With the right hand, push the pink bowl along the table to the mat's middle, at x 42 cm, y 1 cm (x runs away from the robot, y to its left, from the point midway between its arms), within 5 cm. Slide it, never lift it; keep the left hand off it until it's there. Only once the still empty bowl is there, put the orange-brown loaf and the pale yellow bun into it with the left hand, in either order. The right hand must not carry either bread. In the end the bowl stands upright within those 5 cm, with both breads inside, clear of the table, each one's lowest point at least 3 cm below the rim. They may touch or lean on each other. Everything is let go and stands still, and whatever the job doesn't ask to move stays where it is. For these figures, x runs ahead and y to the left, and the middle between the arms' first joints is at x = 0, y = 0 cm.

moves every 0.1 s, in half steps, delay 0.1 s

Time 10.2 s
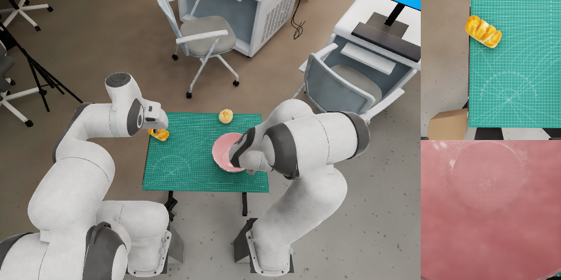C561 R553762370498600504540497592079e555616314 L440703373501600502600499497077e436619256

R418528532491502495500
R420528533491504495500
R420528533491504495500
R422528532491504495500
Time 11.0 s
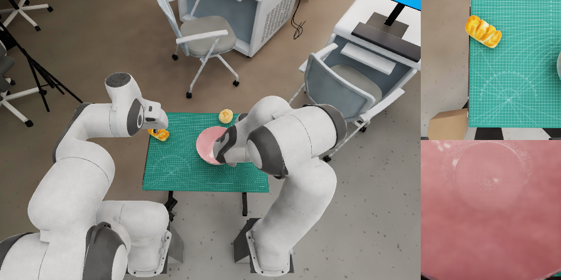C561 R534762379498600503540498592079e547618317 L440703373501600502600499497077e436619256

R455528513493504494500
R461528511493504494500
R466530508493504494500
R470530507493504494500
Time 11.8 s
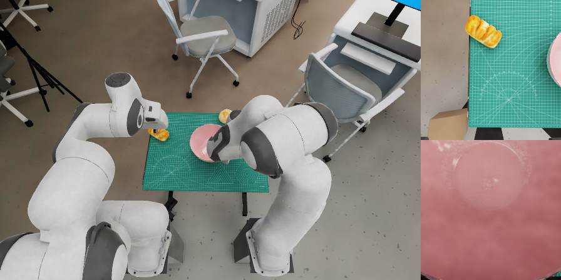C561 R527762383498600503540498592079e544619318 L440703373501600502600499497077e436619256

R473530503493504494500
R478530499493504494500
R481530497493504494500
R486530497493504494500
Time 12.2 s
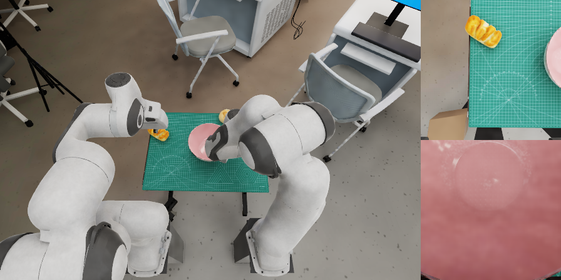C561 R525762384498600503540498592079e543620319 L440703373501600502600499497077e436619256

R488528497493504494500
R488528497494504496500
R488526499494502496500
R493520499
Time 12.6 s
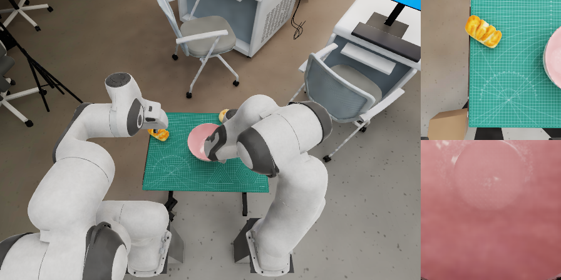C561 R524764383499600502541499591079e541621320 L440703373501600502600499497077e436619256

R496512500
R497504499
hold
R501492497
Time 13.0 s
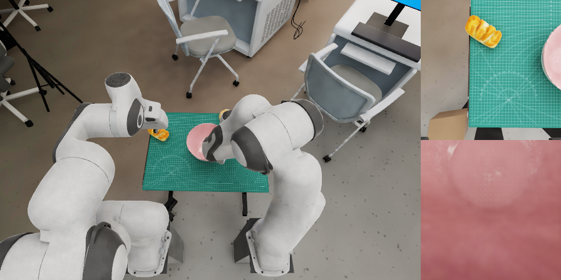C561 R523767383501600500541500591079e539623322 L440703373501600502600499497077e436619256

R502490499
R502490499
R502490499
R501492497
R503492497
R503492497
R503494497
R505496496
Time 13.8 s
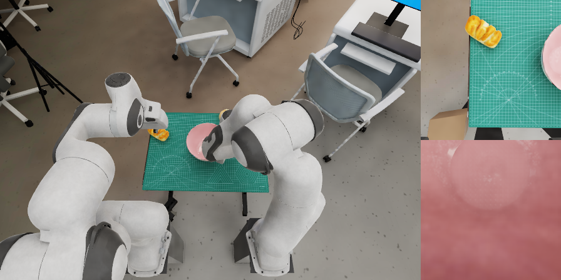C561 R522766384501600500541500591079e539622322 L440703373501600502600499497077e436619256

R504498494
R504500494
R504500494
hold
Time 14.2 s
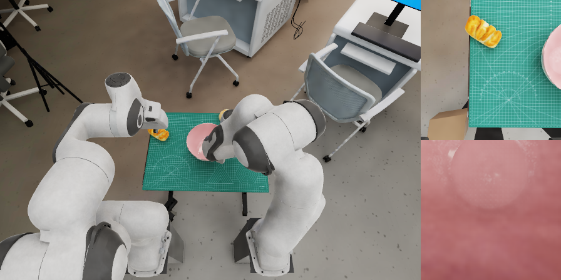C561 R523766384500600500542500591079e539622322 L440703373501600502600499497077e436619256

hold
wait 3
R506478499500504500500 L500514511500492500500
R512456497500510500500 L503526521500484500500
R521428493500518500500 L502544534498476501500
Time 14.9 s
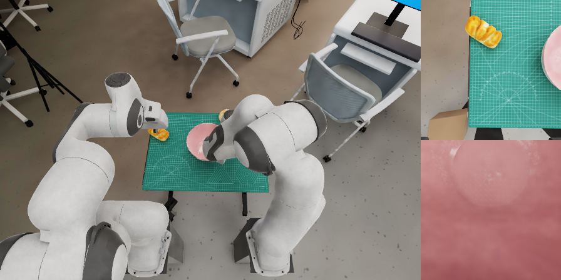C561 R523765383500600500542500591079e541621320 L440703373501600503600499498077e436618257

R524408490500522500500 L504562544496470500500
R521402484500524500500 L505568546496468500500
R531404486500530500500 L505576552496464500500
R541412493502536499500 L505576557496462500500
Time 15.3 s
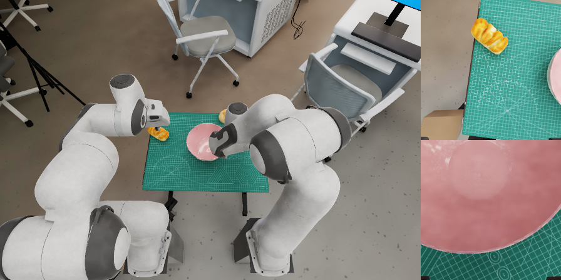C561 R527753384500600499551501586079e550616313 L440709378500600503599499511077e437616264

R540430498502534499500 L503564551495466498500
R552444510502536499500 L505568557495464498500
R564454522501542497500 L506572563495460498500
R555470522500534496500 L506560554497466497500
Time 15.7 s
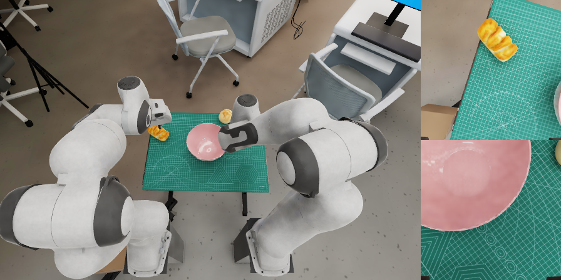C561 R533742384498600500565502576079e561613303 L440718384500600503596500528077e438612278

R561472530499536494500 L505566557495464498500
R564470537501540493500 L505572561497460497500
R553474536501534493500 L505558552497466497500
R560470542501536493500 L505566557497466497500
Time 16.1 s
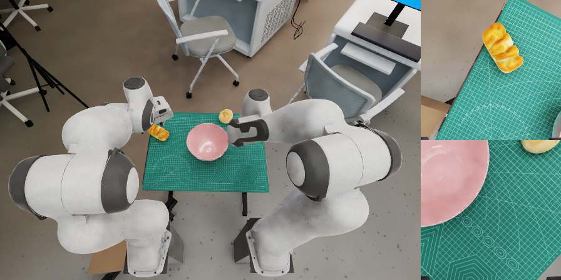C561 R542738387497600500578503563079e566612300 L441727391499600502590500544077e439612291

R567468543499540494500 L507572560497462497500
R556474539499534494500 L505560550497468499500
R562470543499538492500 L504568555497466499500
R567468543499542492500 L502574560497462499500
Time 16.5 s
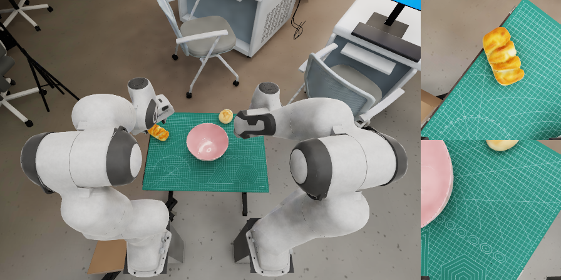C561 R550735391497600500587503549079e568612299 L442735398500600501581499559077e439613304

R555474537499534492500 L501560552498470501500
R562470541501536493500 L501568556498468501500
R564470542499540494500 L502570558498466501500
R555474537499536492500 L500560550499470503500
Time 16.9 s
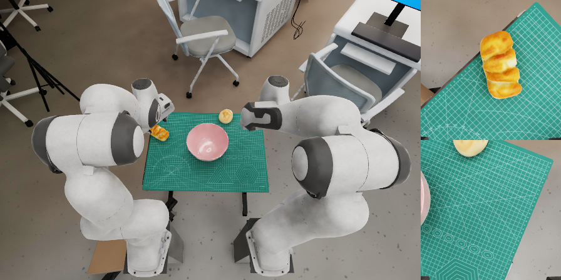C561 R558731395497600500594503533079e569612299 L443743404501600501570499571077e438616316

R555476537499534492500 L500554544499476503500
R551478537499532492500 L498544536499480503500
R548482534499530492500 L498536531499484503500
R543484534497526493500 L496530526499486503500
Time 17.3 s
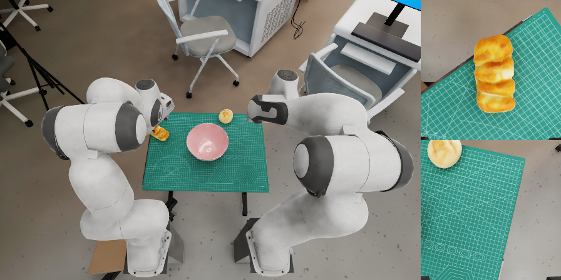C561 R565727399497600501598503518079e569612299 L443750409501600500561499579077e437620325

R534490529497520493500 L496524521499490503500
R529494527497518493500 L496518517501494502500
R526498526497518493500 L499512512
R524500524497518493500 L497510508
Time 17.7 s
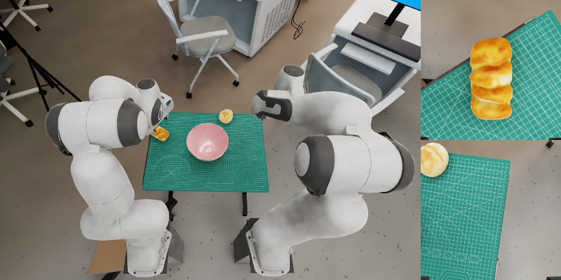C561 R569724401497600501599503511079e570612299 L443753411501600499557500582077e437621328

R525500526497518493500 L498508505
R525500526497516493500 L498508505
R525500526497516493500 L498508505
R522504525497514493500 L500508504
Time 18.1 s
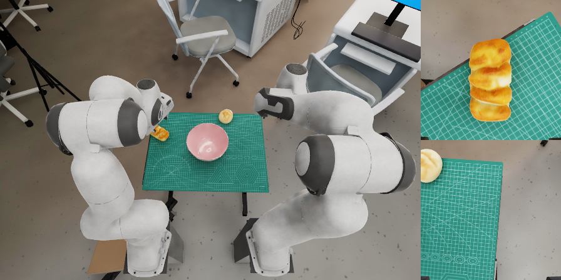C561 R571723402497600502600503505079e570612299 L443753412501600500557500582077e437621329

R517506523497510493500 L500504504
R513508520495508493500
R511510519495508493500
R511510519495508493500
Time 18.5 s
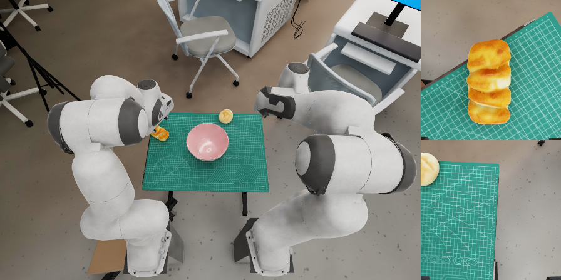C561 R572722402497600502600503502079e570612299 L443754413500600500556500583077e437622330

R511510519497508493500
R508510518497506493500
R505510515498504495500
R501508508
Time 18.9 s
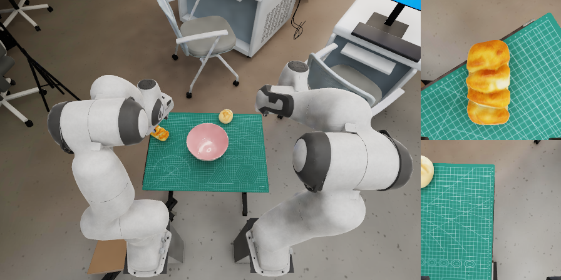C561 R573723404498600501600502500079e569613300 L443754413500600500556500583077e437622330

R497504503
R496498500
R497496497
R498494496
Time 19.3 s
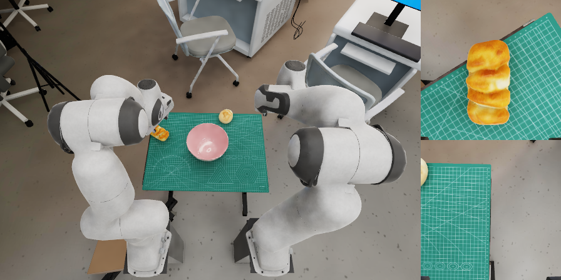C561 R574724406501600500600499499079e567613303 L443754413500600500556500583077e437622330

R498494495
R498494495
R498494495
R498494495
R498494495
R498496495
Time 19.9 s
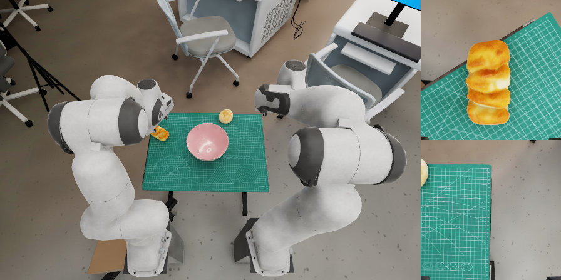C561 R574724406500600500600500498079e568613303 L443754413500600500556500583077e437622330

R498498495
R499500494
R499502494
R500504496
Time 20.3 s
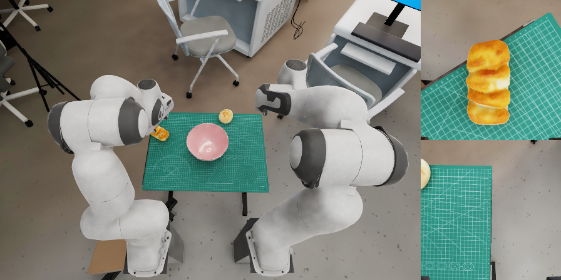C561 R574723406500600500600500498079e568613303 L443754413500600500556500583077e437622330

R500504496
hold
hold
hold
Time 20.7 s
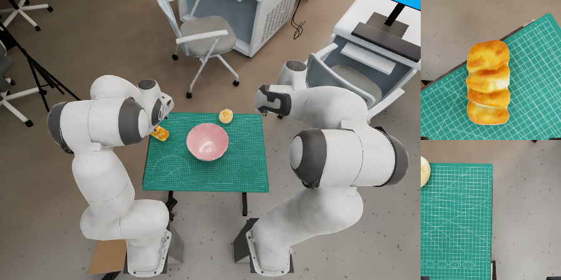C561 R573724405499600500600501499079e568613302 L443754413500600500556500583077e437622330

hold
L500500496
L500502496
L490514502
L482528510
L469552518
L457576527
L465572529
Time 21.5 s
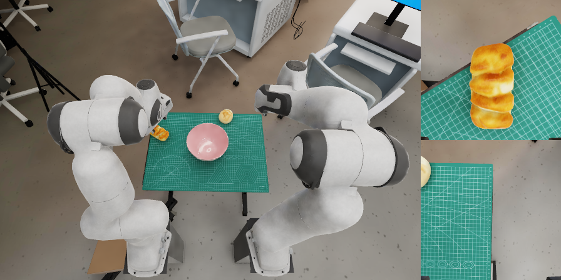C561 R573723405499600500600501499079e568613302 L441755413499600500556501583077e437623331

L471582534
L480582535
L486572532
L489568529
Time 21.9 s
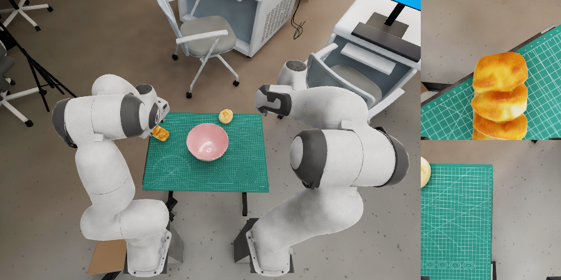C561 R573723405499600500600501499079e568613302 L437764414499600499555501584077e435627338

L492560526
L493554525
L495550524
L494542522
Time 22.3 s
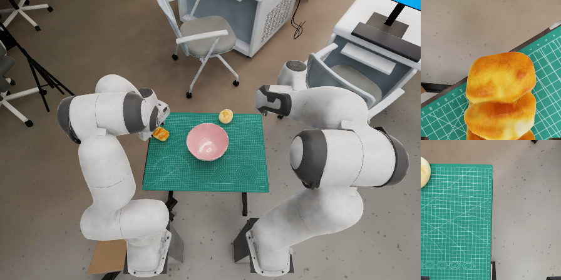C561 R573723405500600500600500499079e568613302 L436769414500600499555501584077e435630342

L494540522
L496538521
L496540521
L496542521
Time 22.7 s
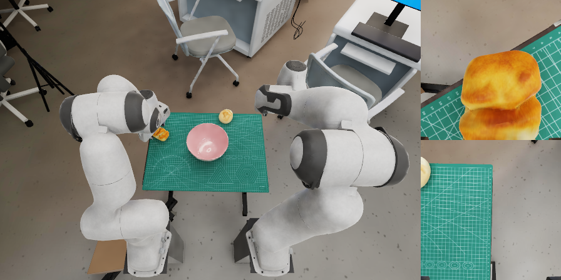C561 R573723405500600500600500499079e568613302 L436773415500600499555501584077e435633345

L495538519
L495532519
L495526519
L496522521
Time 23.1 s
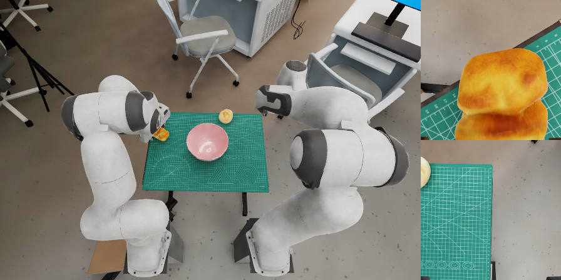C561 R573723405500600500600500499079e568613302 L436775415500600498555501584077e434634346

L496520521
L496520517
L499518512
L500510504
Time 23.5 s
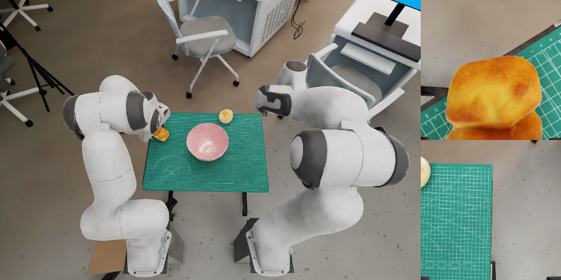C561 R573723405500600500600500499079e568613302 L436776416500600500556500583077e434635347

hold
L502496499
L502492499
L501492497
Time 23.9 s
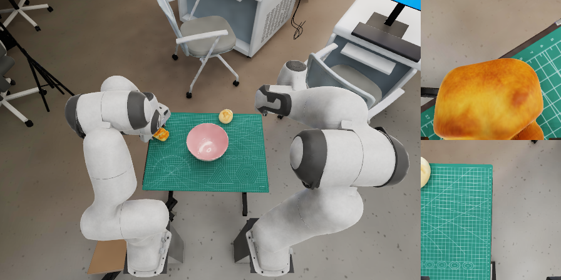C561 R573723405500600500600500499079e568613302 L436779418500600500557500582077e434637349

L501492497
L500494496
L500494496
L500494496
L500494496
L500494496
L502496495
L501498493
L501498493
L500500491
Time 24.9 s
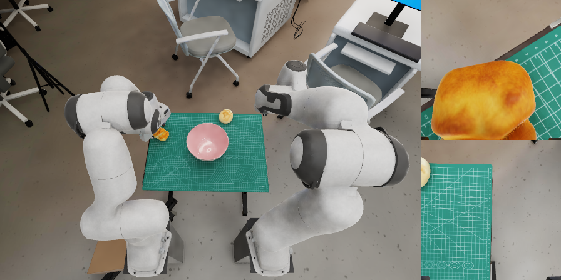C561 R574723405500600500600500499079e568613302 L436778418500600501557499582077e434637349

L499498494
L500498496
hold
hold
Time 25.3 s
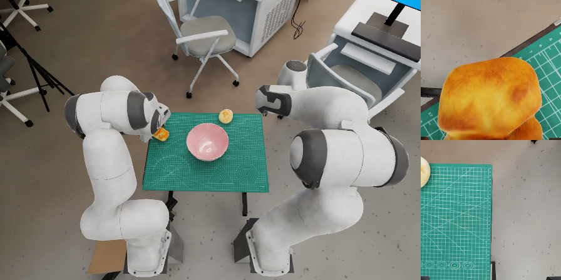C561 R574723405500600500600500499079e568613302 L436778417500600500557500582077e434637349

hold
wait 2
L500502500498498501495
L501502502500498500495
L501500502500500500495
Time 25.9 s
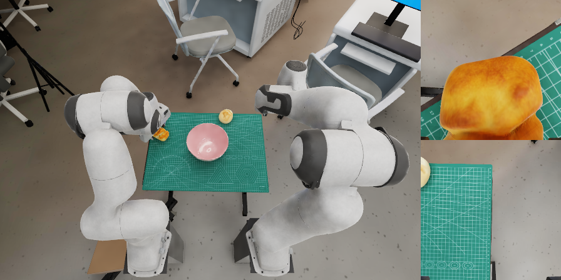C561 R574723405500600500600500499079e568613302 L436778417500600500557500582077e434636348

L501500502500500500494
L499500503500500500494
L499500503500500500494
L499500503500500500494
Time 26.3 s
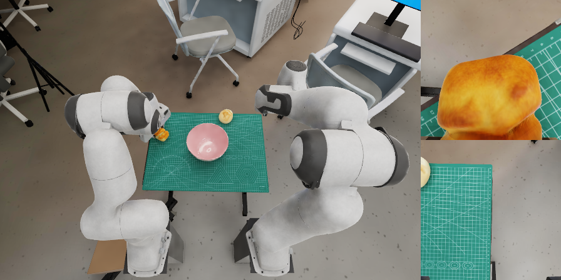C561 R574723405500600500600500499079e568613302 L436778417500600500557500582057e435636348

L499500503500500500494
L499500503500500500494
L499500503500500500494
L499500503500500500495
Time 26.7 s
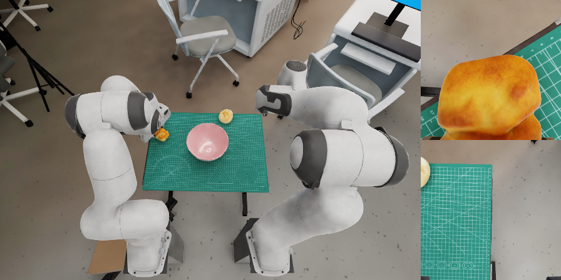C561 R574723405500600500600500499079e568613302 L436778417500600500557500582051e435636348

L499500503500500500494
L499500503500500500507
hold
L499476503
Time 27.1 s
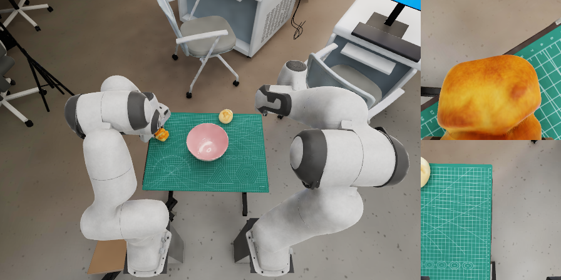C561 R574723405500600500600500499079e568613302 L436778417500600500557500582050e435636348

L498454501500504500500
L500412500500508500500
L501380497500512500500
L517362488500518500500
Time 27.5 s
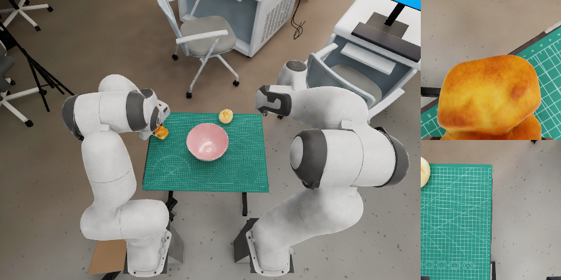C561 R574723405500600500600500499079e568613302 L435772418499600499557501582051e435633345

L533358475499522498500
L558390457499526498500
L573424446497528499500
L577456442498526501500
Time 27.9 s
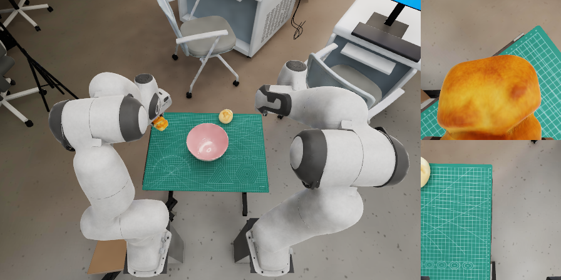C561 R574723405500600500600500499079e568613302 L439753418499600499564502577051e436624333

L582484442496526502500
L585500445497526503500
L582506449497526503500
L580508449498528505500
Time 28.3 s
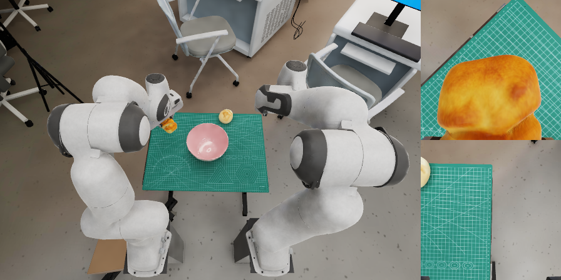C561 R574723405500600500600500499079e568613302 L451747412499600497572503569051e439620326

L580506449497528508500
L577504451499526507500
L578504453499524507500
L579504452500524509500
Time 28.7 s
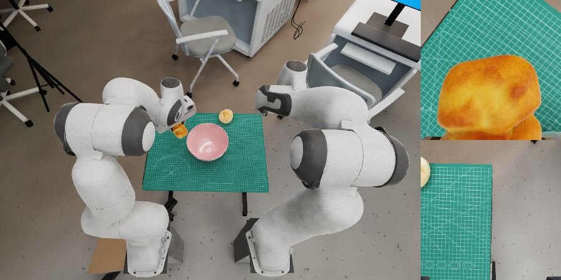C561 R574723405500600500600500499079e568613302 L464748406497600495581505559051e443619324

L576504454500524509500
L576504454500524509500
L568504457501522508500
L560504463501518508500
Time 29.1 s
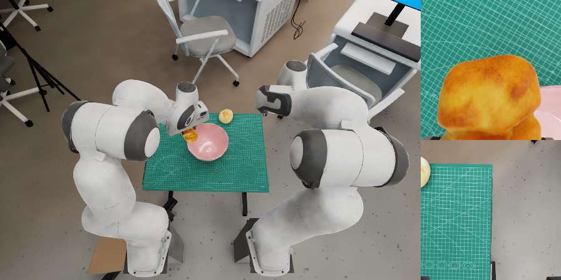C561 R574723405500600500600500499079e568613302 L479749399494600494588509548051e447619323

L549504468502516505500
L532504477502512505500
L524504481502510505500
L520504485502508505500
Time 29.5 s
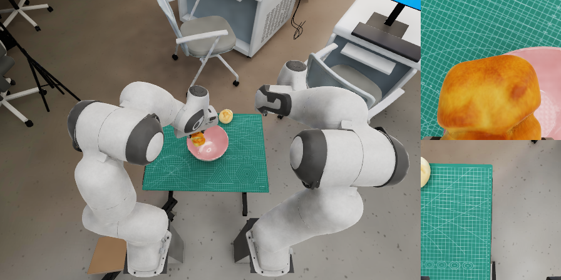C561 R573723405500600500600500499079e568613302 L487749395492599494591510541051e449619322

L520504485502508505500
L520504487502506505500
L520504487502506504500
L519504489502506504500
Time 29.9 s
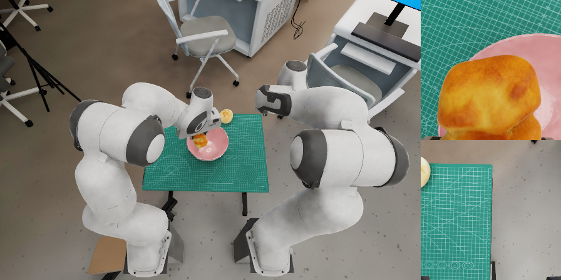C561 R574723405500600500600500499079e568613302 L490749393491599494592511538051e450619322

L520504491503506503500
L516504493503506503500
L511504495503504503500
L506504499
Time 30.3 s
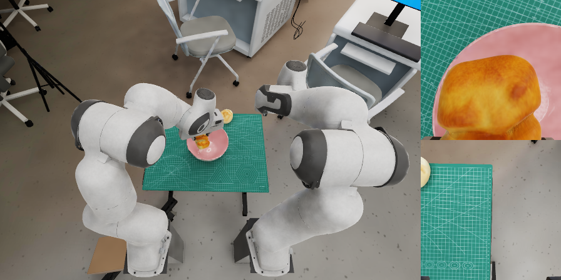C561 R574723405500600500600500499079e568613302 L492749392490599494593511536051e450619322

L504504500
L503504501
L503504501
L504504500
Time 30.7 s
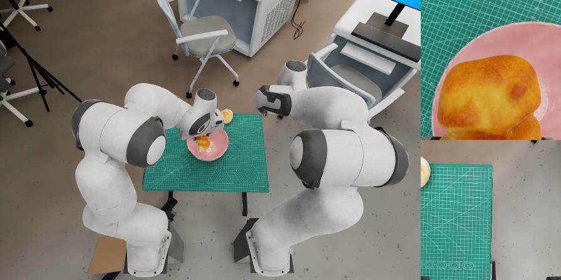C561 R574723405500600500600500499079e568613302 L492749392490599494593512536051e450619322

L502506499
L500506500
L498506501
L498506501
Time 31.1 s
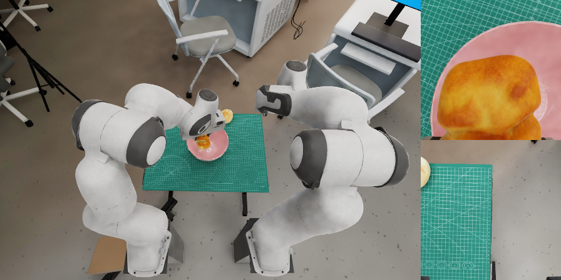C561 R574723405500600500600500499079e568613302 L493749391489599495593512535051e451619322

L498506501
L500506500
L500504500
hold
hold
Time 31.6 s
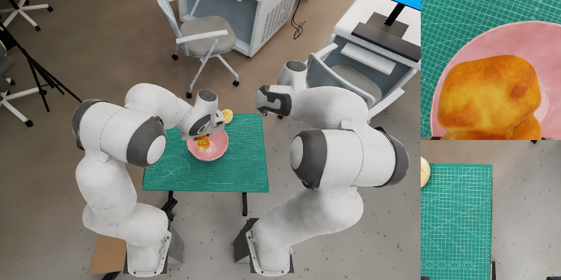C561 R574723405500600500600500499079e568613302 L492750391489599495593512535051e450619322

hold
hold
hold
L500518500
L500538500
